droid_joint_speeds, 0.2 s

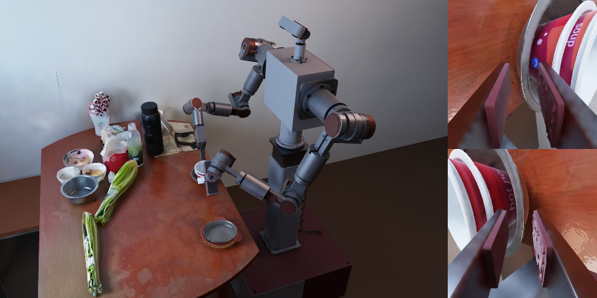R joints 106 -72 -93 -95 63 95 23, 372 -201 61, 11 70 -70, -11 -69 -71, 18. L joints -105 -100 131 -94 -38 85 -39, 403 -25 60, -12 -69 -71, -12 -70 70, 18. Camera 870 1474 1318, -28 -78 -56, -94 34 0

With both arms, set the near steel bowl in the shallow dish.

[0.00, -0.11, -0.12, 0.17, -0.13, -0.17, -0.09, 0.79, -0.03, 0.05, 0.23, 0.20, -0.05, -0.32, -0.06, 0.78]
